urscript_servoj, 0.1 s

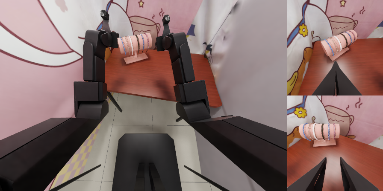R joints -40 -2 12 -83 -9 4 61, 744 -68 250, 82 28 -49, 32 -95 0, 35. L joints 40 -7 -2 84 15 -10 -60, 754 191 268, 87 -21 -44, -24 -97 0, 0. Torso joints 80. Base. Camera 220 26 520, 50 0 -87, 0 -100 0
servoj([-0.6904, -0.0408, 0.2052, -1.4432, -0.1584, 0.0647, 1.0717]) # right
rq_move(165) # right
servoj([0.6929, -0.1243, -0.0369, 1.4601, 0.2589, -0.1808, -1.0495]) # left
rq_move(255) # left
set_torso([0.080])
set_base([0.000, 0.000, 0.0000])

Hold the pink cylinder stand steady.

rq_move(166) # right
set_base([0.010, 0.002, 0.0019])
